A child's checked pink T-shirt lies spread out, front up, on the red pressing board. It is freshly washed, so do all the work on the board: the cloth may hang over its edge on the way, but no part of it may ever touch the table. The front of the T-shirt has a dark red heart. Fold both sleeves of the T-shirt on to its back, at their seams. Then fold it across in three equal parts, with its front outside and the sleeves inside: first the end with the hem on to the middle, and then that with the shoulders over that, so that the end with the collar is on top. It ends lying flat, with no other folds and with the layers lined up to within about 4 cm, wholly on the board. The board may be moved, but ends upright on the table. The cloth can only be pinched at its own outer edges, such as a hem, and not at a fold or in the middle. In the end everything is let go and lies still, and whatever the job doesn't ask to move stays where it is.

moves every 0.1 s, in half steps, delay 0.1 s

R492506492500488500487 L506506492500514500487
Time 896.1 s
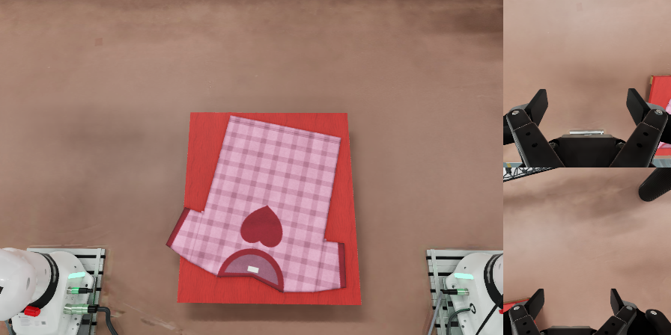C571 R645653408496600504597505478088e640589288 L384642405500600503600501495088e378589286

R482510486502474500487 L514512482500526500487
R466520472502452498488 L526524466500550502487
R452528459504436498500 L535532450502566502500
R441532443506420496500 L541538432504582502500
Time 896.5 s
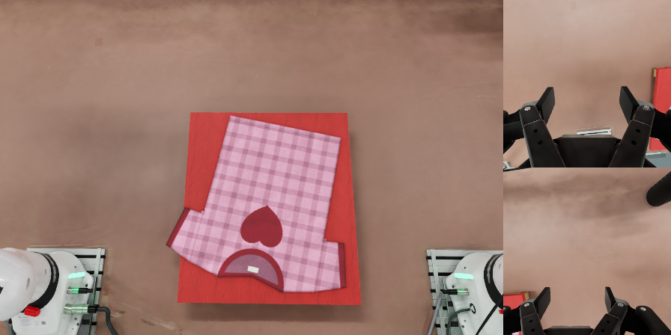C571 R641656407495600502600505496075e639589286 L388646404500600502597500476075e378588284

R433532429508412496500 L543540420504592504500
R429532419510406496500 L543542410506596504500
R429534413510406494500 L545544408506598504500
R427536409512404494500 L547548406506600506500
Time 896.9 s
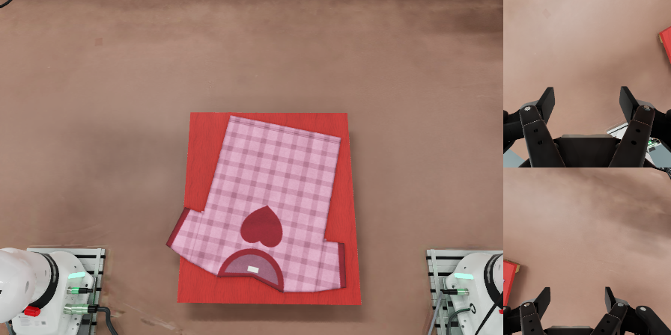C571 R629663400494600502591505541075e638587280 L396652394501600502576500435075e376586275

R427540409512404492500 L547550406508600506500
R423542405512404492500 L551554405508600506500
R419542403512404490500 L553554403508600506500
R413544399514404490500 L555556401508600506500
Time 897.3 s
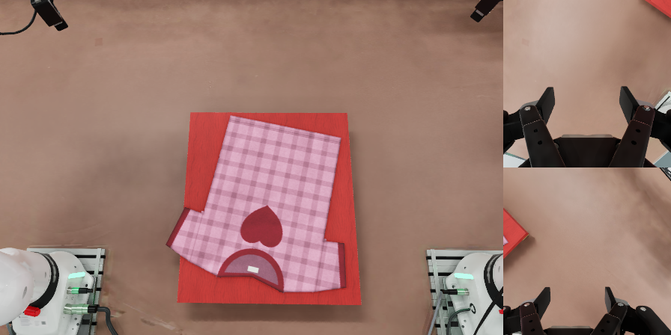C571 R615670389494600503561501580075e637586270 L405661382501600503534502406075e373585265

R409544397514404490500 L555556399508600506500
R405546389514404490500 L557558395510600506500
R401546383516404490500 L559560393510600506500
R397548375516406488500 L561560389512598506500
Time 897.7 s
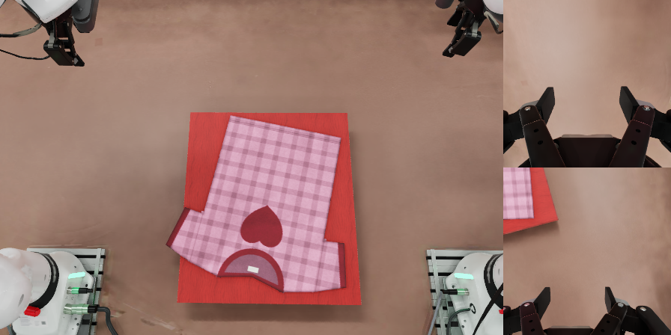C571 R598678375495600504516496599075e638585261 L416671368501600504484504401075e368586256

R395548369516408488500 L563560387512596506500
R397546363516412488500 L561560387514590506500
R401544363516416490500 L559558387514586506500
R411542361518422490500 L555556389514580506500
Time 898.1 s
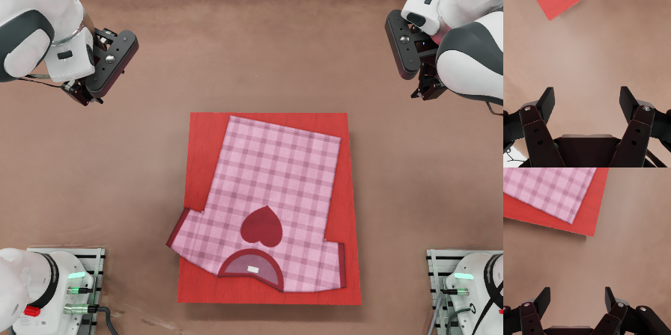C571 R578687356496600507470492595075e640585253 L428681352501600507441506420075e363587249

R415542359518426490500 L551554391514578506500
R424542355518430488500 L549554391514574506500
R430540353518432488500 L547554390514570506500
R438540351518436488500 L543554388514568506500
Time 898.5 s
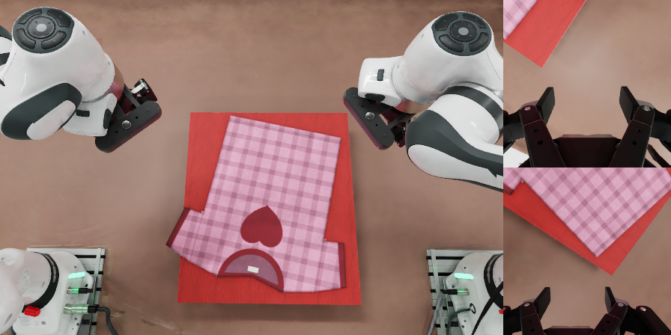C571 R561696333498599511438490578075e642586248 L438691335501599511415507447075e357589246

R446540349518438490500 L541554388516566506500
R456542348518440490500 L537554386516564506500
R464542348520440490500 L535556384516562506500
R474544348520442488500 L531558382518560506500
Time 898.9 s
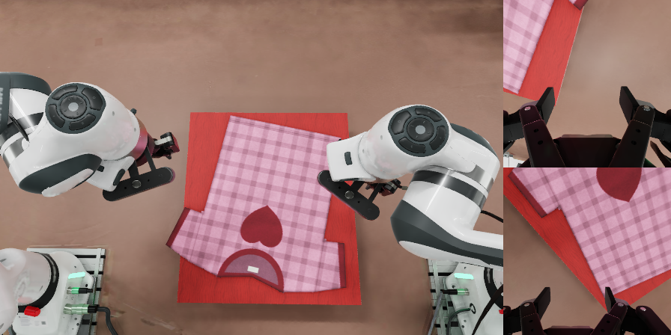C571 R550704308499599516416491554075e644587244 L447700317502599515403505477075e353590245

R480546348520444488500 L529560380518560508500
R490552350522448488500 L525566376520558508500
R494558350522450488500 L523572376520558508500
R499562364522454488500 L519574384520552508500
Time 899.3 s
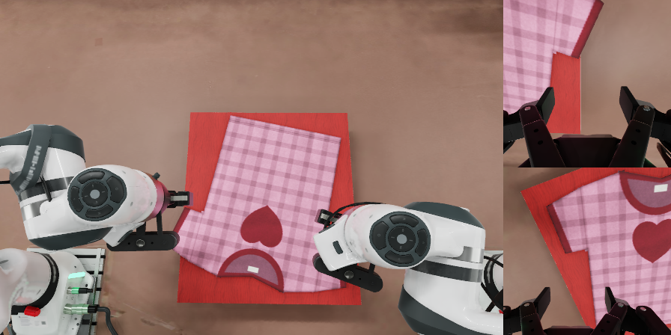C571 R547713282501597524404494527075e645588242 L452711297503597522400501507075e352591246

R499568376518458486500 L515578392518544508500
R499562406514468490500 L513570418514534506500
R497558430508478492500 L513562438512526506500
R494540462502488494500 L508542466506514504500
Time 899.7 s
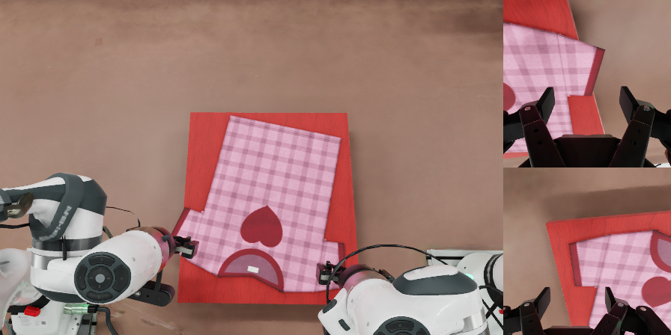C571 R548721265501594534400499507075e643588241 L454721283505595529404497527075e355590247

R492522484 L506524484504506502500
R488508498 L506510498
R484500504 L506500504
R484498506 L506496506
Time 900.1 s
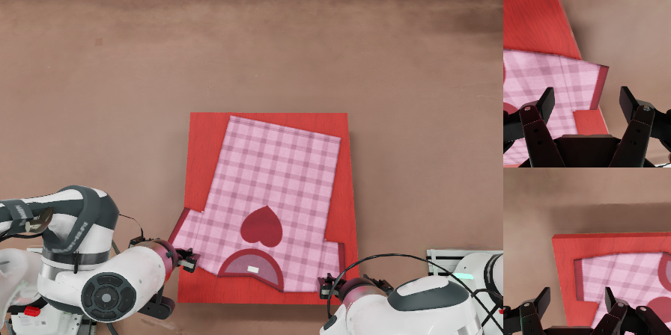C571 R549724262502594533400501504075e640587242 L454725280504595529405495530075e359588247

R486498506 L506496506
R488500504 L506496506
R492502502 L506498504
R496502500 L504498504
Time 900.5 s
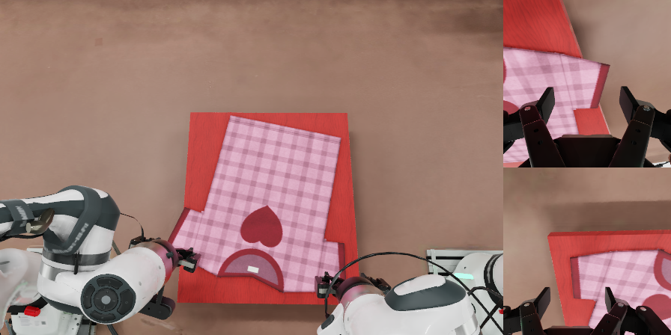C571 R547724263502594534400500504075e639587243 L454724280505595531405495530075e359588247

hold
hold
hold
hold
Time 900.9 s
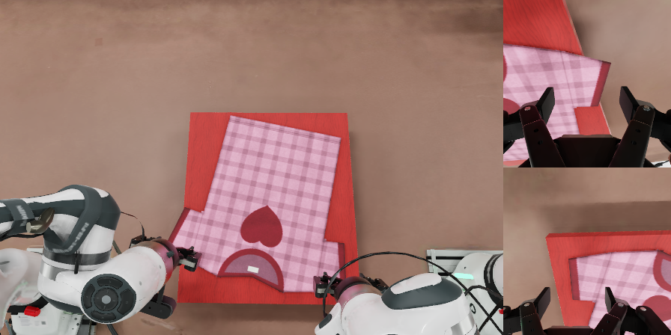C571 R547724263502594533400501505075e637587244 L455724281505595531405495530075e359588247

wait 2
R508516496
R514534492
R518550490502498500500
R522564488
R520560490
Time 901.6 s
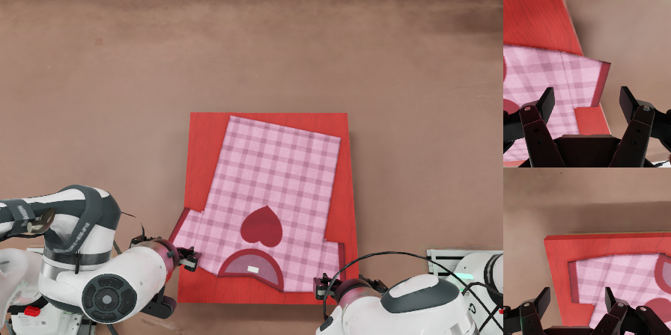C571 R548728262501594535400499504075e634587245 L455724281505595531405495530075e359588247

R518552492
R512538494
R510528496
R508520498
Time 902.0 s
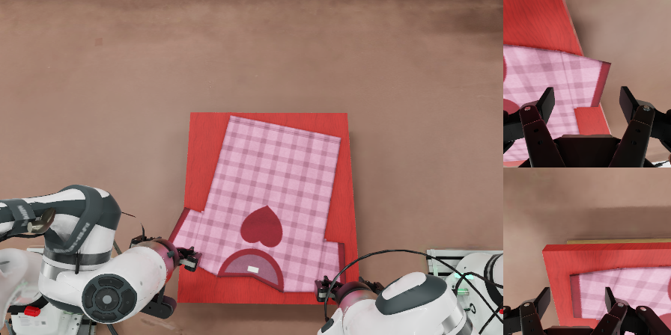C571 R549734262501594534400500504075e629587248 L455724281505595531405495530075e359588247

R508514498
R506508498498500500460
R506506498498500500460
R506504498500500500460
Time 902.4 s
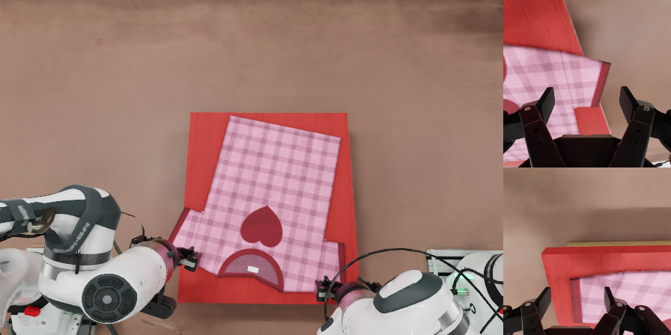C571 R549735261501594534400500504057e627587250 L455724281505595531405495530075e359588247

R508506500500500500460
R508506500500500500460
R508504500500500500468
R508500500500500500481
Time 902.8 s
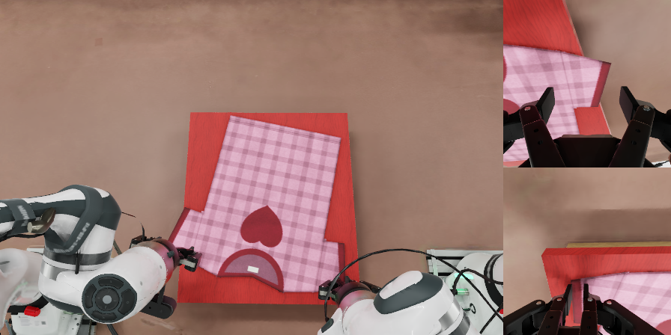C571 R549735261502594534400500504012e627587249 L455724281505595531405495530075e359588247

R504500500498500500489
R504500500498500500489
R504500500498500500489
R504500500
R504500500
R504500500
R504500500
R510494502 L500502498
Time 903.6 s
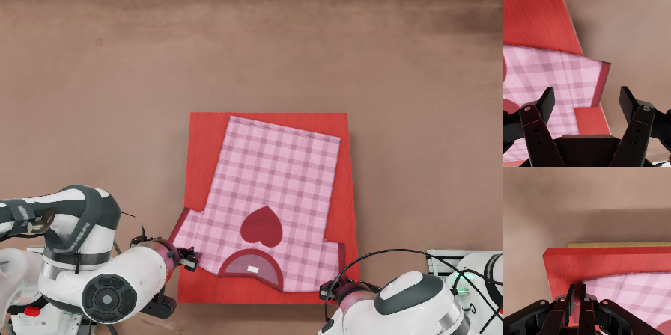C571 R549735261502594534400500504012e627587249 L455724281505595531405495530075e359588247

R516486504500496498490
R534484506502494494490 L502504496502502500500
R548482511504490490490 L502506496
R564482517506488486490 L504508494504502500500e514496508
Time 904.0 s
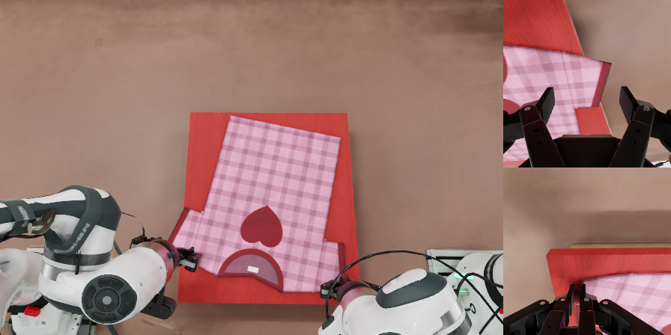C571 R552735261504595530400503503012e630586248 L455724280505595531405495531075e360588247

R572482523508488484490 L504510494
R574484525508488484490 L504510492
R572486525508488484490 L504510488502500498500
R562488523508488486490 L504508490
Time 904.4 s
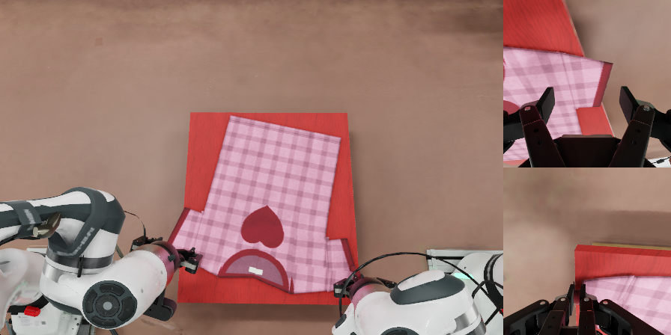C571 R561735263510595531401511498012e635586246 L455725280506594533405495532075e361588247

R552490519508490490490 L504506490
R536490514508494492490 L502504494
R524488510506496496490 L502504496
R514486508506498496490
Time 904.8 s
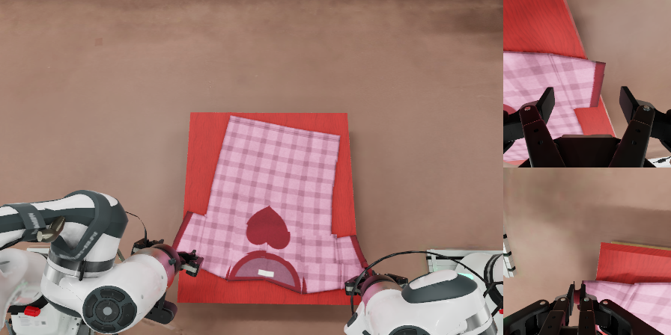C571 R566736264512594532401515495012e638587244 L456726279507594534405495532075e362588248

R508484508506498498490
R506482506506498498490
R506482506506498498490
R504484506506498500490
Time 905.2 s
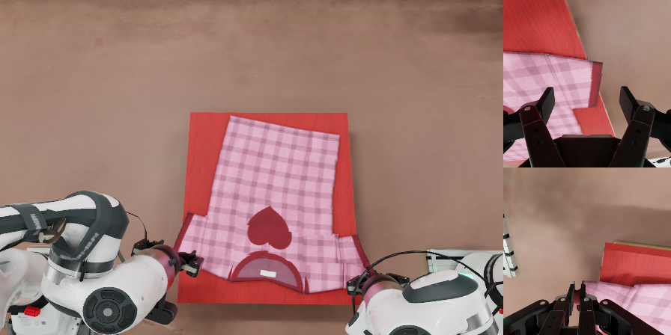C571 R567736264513594533401516495012e639587244 L456726279507594534405495531075e362588248

R500486506
R500490504
R500496504
hold
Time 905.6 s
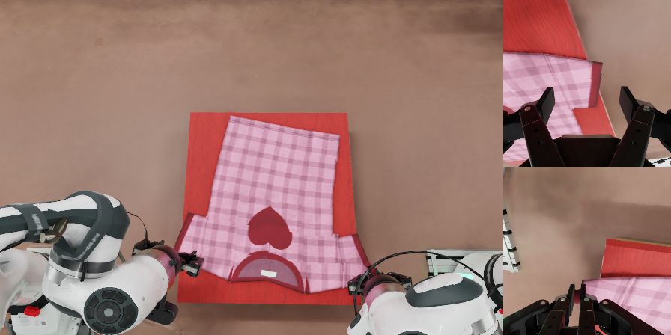C571 R567733265512593535401515494012e642587243 L456726279507594534405495531075e363587248

R502504500
R502504500
R500504498
R500504498
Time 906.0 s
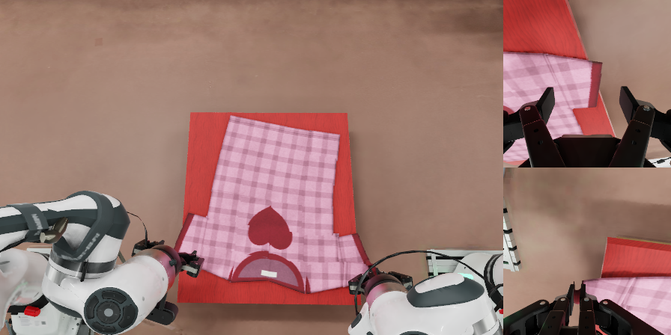C571 R567734265512593535401515494012e642587243 L456726279506594534405495531075e364587248

R498504498
R498504498
R498504498
R498504498
R498504498 L492514504492500504500
R498504498 L486530508484500506500
R498504498 L484544510480502508500
R500504498 L480552508478502508500
L482550504482502508500
L486542500488502506500
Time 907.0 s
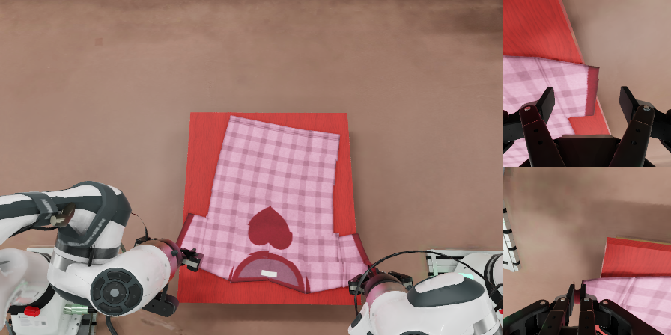C571 R567734265512593535401515494012e642587243 L454732281504596526405495531075e369586251

L490530498492504504500
L494522500496504502500
L496512502
L498508502
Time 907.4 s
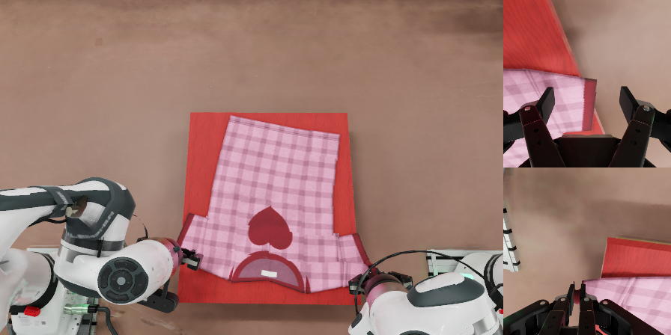C571 R567734265512593535401515494012e642587243 L453736281502597523405495531075e374586254

L498504500498502500460
L498502500498502500460
L498502500500502500460
L498502500500502500460
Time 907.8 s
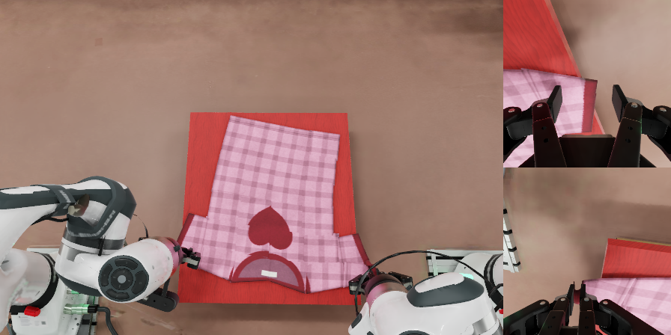C571 R567734265512593535401515494012e642587243 L454736280503597523405496532044e375586254

L494502500500502502460
L492504498500502502464
L492504498500502502465
L492504498500502502466
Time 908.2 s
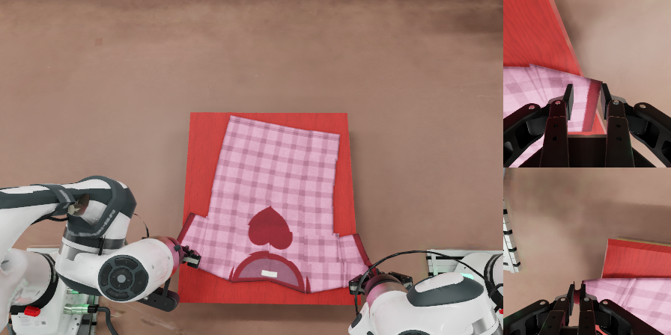C571 R567734265512593535401515494012e642587243 L454736281503597523405496532033e375586254

L492504498500502502466
L492504498
L492504498
L492504498
L492504498
L492504496
L492504496
L492504496
L492504496
L492504496
L490504496
L490504496
L490504496
L490504496
L490504496
L490504496
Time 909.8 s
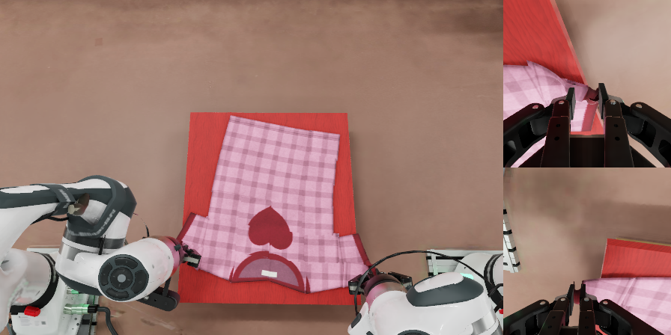C571 R567734265512593535401515494012e642587243 L454736281503597523405496532028e375586254

L490504496
L492504494498502502474
L492504494498502502476
L492504494498504502476
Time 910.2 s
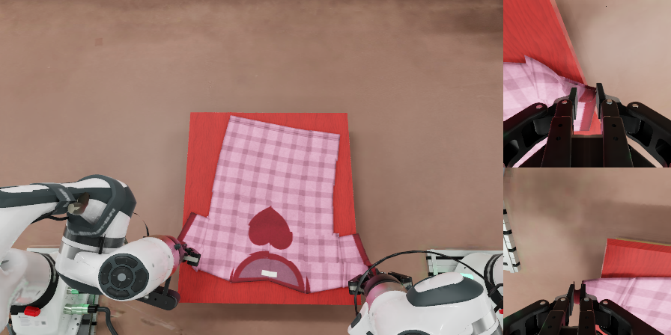C571 R567734265512593535401515494012e642587243 L454736281503597523405496531023e375586254

L492504494498504502477
L492504494
L492504494
L492502494
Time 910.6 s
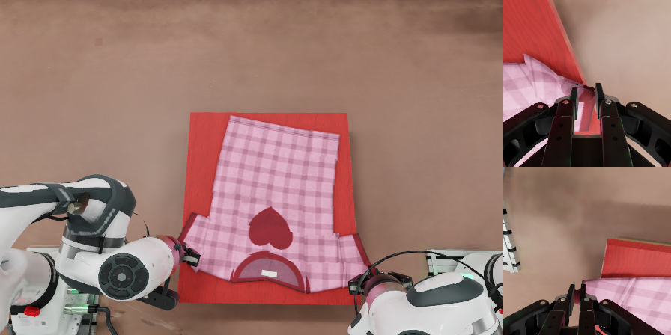C571 R567734265512593535401515494012e642587243 L454736281503597523406495533021e375586254

L492498494
L492498494500498500514
L492498496500498500507
L492498496500498500507
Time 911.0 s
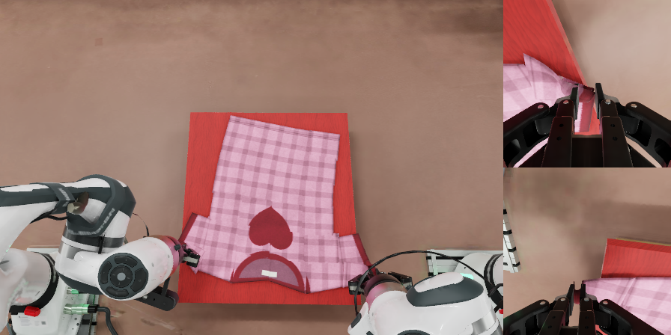C571 R567734265512593535401515494012e642587243 L454736281503597523406495533025e374586254

L496498496
L502498496
hold
hold
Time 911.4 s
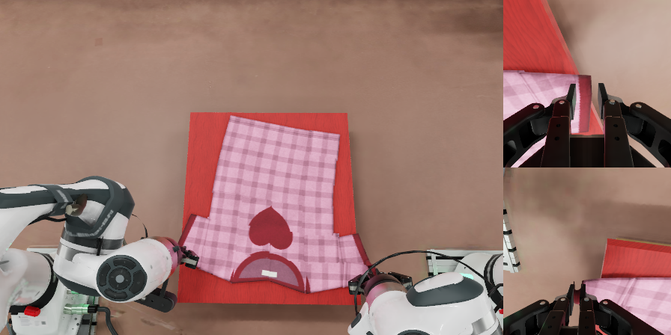C571 R567734265512593535401515494012e642587243 L453736280503597522406495533028e374586254

hold
hold
hold
hold
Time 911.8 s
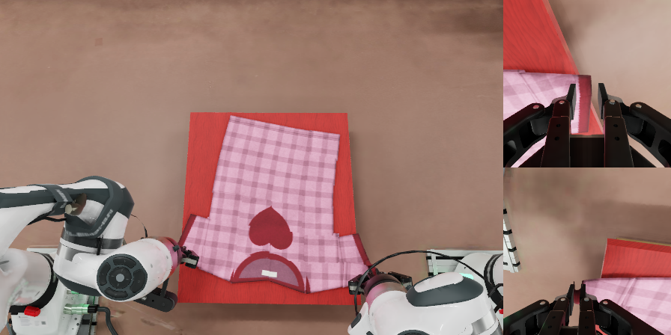C571 R567734265512593535401515494012e641587243 L453736280503597522406495532028e374586254

hold
hold
hold
L500498502502500500472
L500498502500500500472
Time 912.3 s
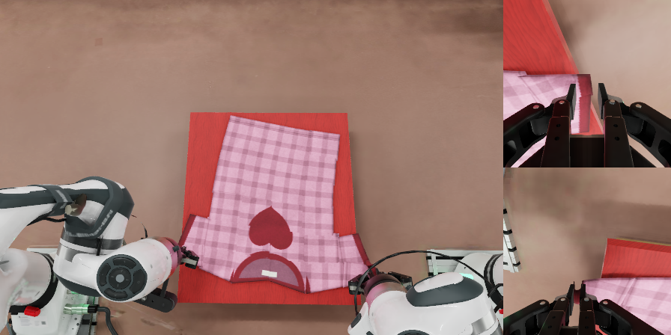C571 R567734265512593535401515494012e641587243 L453736280503597522406495533028e374586254

L500498504500500500472
L500498504500500500485
L506498502500500500487
L506498502500500500487
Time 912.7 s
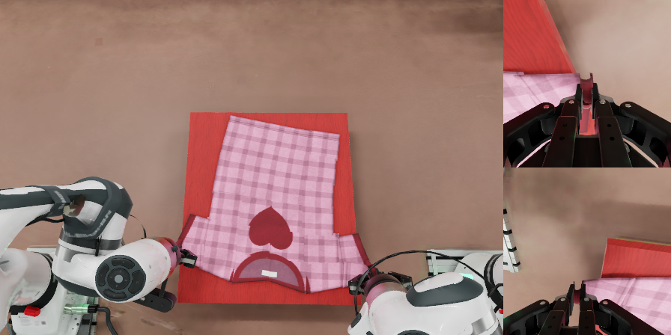C571 R567734265512593535401515494012e641587243 L452736280503597523406495532013e373586253

L506498502500500500487
L506498502
L506498502
L506498502
L506498502
L504498502
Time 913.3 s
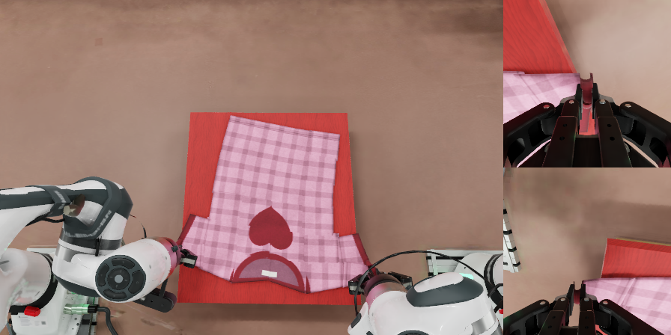C571 R567734265512593535401515494012e642587243 L453736280503597523406495532012e373586253

L504498502
hold
hold
hold
